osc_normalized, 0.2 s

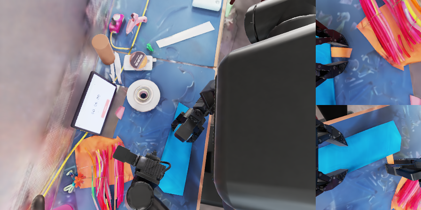R 106 -78 20, 17 33 -93, 89 -46 -1, 69. L 217 70 12, 3 -2 -100, -22 -98 2, 46. Camera 187 43 925, 5 -25 -97, -98 -20 0

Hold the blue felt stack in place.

[0.005, 0.016, -0.028, -0.003, 0.000, 0.003, -0.36, 0.002, 0.003, -0.005, 0.000, 0.000, 0.000, 0.12]
